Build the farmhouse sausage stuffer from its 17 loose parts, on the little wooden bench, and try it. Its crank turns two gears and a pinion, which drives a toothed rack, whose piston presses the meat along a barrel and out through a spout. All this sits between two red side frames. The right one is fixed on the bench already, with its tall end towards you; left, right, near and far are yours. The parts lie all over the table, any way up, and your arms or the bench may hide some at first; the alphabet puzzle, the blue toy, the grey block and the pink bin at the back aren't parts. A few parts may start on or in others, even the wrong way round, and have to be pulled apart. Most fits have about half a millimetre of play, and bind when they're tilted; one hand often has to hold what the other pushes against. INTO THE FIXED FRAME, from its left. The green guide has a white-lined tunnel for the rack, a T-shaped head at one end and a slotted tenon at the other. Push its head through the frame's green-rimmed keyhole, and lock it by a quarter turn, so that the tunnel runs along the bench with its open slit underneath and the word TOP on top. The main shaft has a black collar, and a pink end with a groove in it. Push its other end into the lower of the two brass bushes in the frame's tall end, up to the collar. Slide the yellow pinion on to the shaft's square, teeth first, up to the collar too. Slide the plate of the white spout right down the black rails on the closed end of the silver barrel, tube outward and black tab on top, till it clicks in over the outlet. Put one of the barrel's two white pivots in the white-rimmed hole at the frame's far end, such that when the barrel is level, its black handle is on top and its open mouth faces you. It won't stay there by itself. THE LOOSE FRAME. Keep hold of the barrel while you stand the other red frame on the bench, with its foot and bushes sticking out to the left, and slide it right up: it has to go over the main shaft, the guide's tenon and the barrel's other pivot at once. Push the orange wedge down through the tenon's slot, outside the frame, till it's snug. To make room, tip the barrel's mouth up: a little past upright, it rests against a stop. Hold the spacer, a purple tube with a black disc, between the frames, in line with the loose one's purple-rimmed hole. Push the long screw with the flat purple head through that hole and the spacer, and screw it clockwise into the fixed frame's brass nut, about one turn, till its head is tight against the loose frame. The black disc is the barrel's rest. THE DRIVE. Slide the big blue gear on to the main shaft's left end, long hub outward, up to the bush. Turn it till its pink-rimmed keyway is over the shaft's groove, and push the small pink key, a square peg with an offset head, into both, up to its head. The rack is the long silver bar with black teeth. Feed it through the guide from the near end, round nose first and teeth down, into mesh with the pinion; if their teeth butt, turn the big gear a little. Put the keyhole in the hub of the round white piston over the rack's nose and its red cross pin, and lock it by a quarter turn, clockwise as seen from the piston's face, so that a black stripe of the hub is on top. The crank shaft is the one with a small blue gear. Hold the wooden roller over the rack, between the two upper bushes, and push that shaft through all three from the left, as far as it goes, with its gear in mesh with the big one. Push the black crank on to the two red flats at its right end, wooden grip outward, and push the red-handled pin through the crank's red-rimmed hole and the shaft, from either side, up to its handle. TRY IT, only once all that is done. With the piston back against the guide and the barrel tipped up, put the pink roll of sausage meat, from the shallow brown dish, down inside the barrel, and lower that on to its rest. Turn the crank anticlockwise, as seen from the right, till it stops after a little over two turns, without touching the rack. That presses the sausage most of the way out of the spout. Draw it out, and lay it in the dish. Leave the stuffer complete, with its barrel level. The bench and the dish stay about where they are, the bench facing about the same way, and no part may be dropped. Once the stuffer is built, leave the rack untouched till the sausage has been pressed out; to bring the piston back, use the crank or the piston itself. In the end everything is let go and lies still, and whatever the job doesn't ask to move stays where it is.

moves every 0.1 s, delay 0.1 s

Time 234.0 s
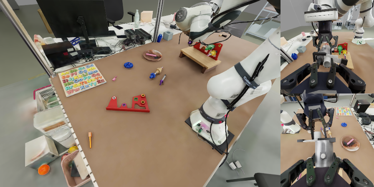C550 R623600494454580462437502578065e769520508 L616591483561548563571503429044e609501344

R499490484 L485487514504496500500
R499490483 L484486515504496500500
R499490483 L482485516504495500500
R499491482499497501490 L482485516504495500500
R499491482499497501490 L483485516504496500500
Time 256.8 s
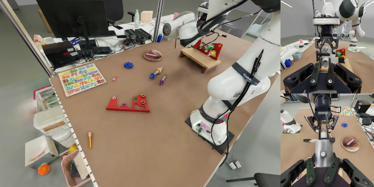C550 R624600494454580461436501577065e769520508 L613592485573527562566497425027e605504355

L493499506502500499490
R500500498 L493499506503500500490
R500500498 L492499507503501501490
R500499497 L492499506502500500490
R500499497 L492499506
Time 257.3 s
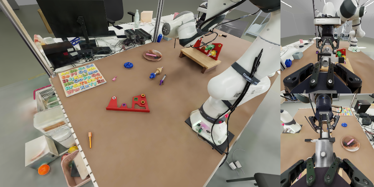C550 R624600494454580461437501577065e769520508 L612592487573527562565497424027e605504356

R500499497 L493499505501500498490
R500499497 L493499505
R500499497 L493499504
R500499498 L494499504
L496499503502500499490
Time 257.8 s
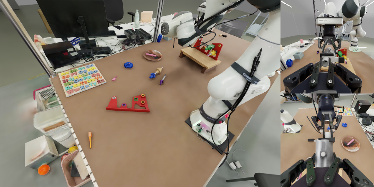C550 R624600494455580461436501577065e769520508 L611592488573527563566497425027e604505357

L496499503502501500490
L496499504
L495499505501500499490
L495499505
L495499505
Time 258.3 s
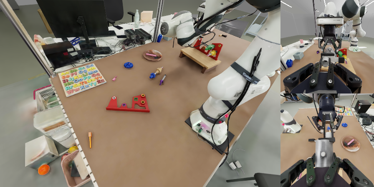C550 R624600494455580461436501577065e769520508 L610592489573527562565497424027e604505358

L495498504
L495498504
L495498504
L495498504
L495498504
L495498504
L495498504
L495498504
L495498504
L495498504
L495498504
L495498504
L495498504
L495498504
L495498504
L497499502
L500499500
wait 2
L500499500501499499516
L500499500501499499516
L500499500501499499516
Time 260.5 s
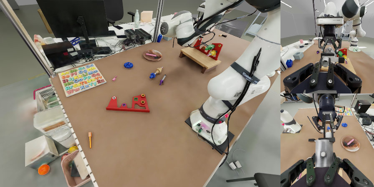C550 R624600494455580461436501577065e769520508 L610592489573527562565497424031e604505358

L500500500501499499509
R500500507
R500500507
R500500507
R500500507
R500500507
R500500506
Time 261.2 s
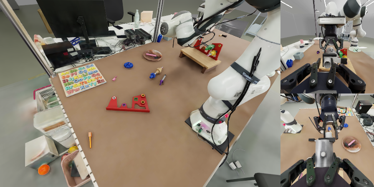C550 R624600492455580461436501577065e769520508 L610592489573527563566497425044e604505358

R500500506
R500501505 L501500498
R500501505 L501500498
R501501504 L493497490
R501501504 L484494482
R501501504 L473490473
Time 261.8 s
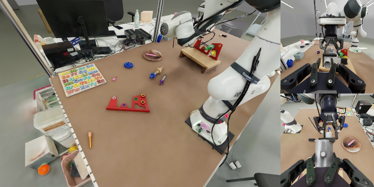C550 R623600493455580461436501577065e769520508 L610592490573526563566496425044e604505358

R501501504 L464487464
R502503504 L458489456496498499500
R503504503 L458491452490496497500
R503504503 L472493460491496497500
R502504504 L486497462487496495500
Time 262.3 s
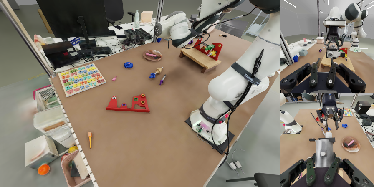C550 R623599493454580461436501577065e769520508 L596591482570527566570493428044e602504354

R501503504 L494503463482495493500
R503503508497506497490 L493508462478493491500
R505503511492512493490 L489511461476491492500
R508503513488517490490 L487511461476490492500
R509503515486520488490 L486511460475489492500
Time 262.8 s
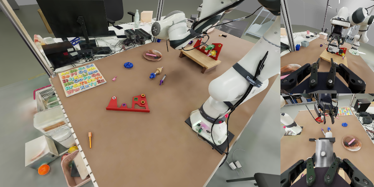C550 R624600493455579459440507580065e769520508 L589594473567535566574472439044e602503348

R509502515486521487490 L486511460475488492500
R510501515486521487490 L486511461476488492500
R510500514485521487490 L486511461476487492500
R510500514485521487490 L486512461477487492500
R511501514485522486490 L486512461477486492500
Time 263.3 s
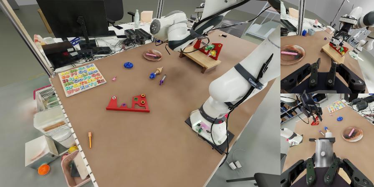C550 R626600497456578455463530588065e769520509 L581599463561546564578449463044e603502342

R511502514485522486490 L486512461478486492500
R511502513485521486490 L486512461478485492500
R512502513484521486490 L486512461478484493500
R512502514484521486490 L486513461478484493500
R512502514484521486490 L486512461479484493500
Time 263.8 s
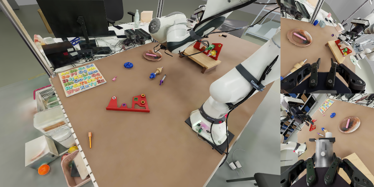C550 R629600501456575450491551585065e770519511 L573605454554557562575434495044e604501338

R512501514484521486490 L486512462479483493500
R512501513484521486490 L486512462480483493500
R512501512485520486490 L487512464481484494500
R511502511487518487490 L490510467483485495500
R510502510489515489490 L492508471485487496500
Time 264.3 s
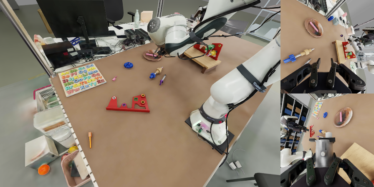C550 R631601505455571446518566573065e772519512 L565610444547566558566429527044e605501334

R508501507492511492490 L498505478489492498500
R508501506493509493490 L499504480491494499500
R508501506494508493490 L500503481492495500500
R508501506494508493490 L500504481492495500500
R507501507494508494490 L500503481492495500500
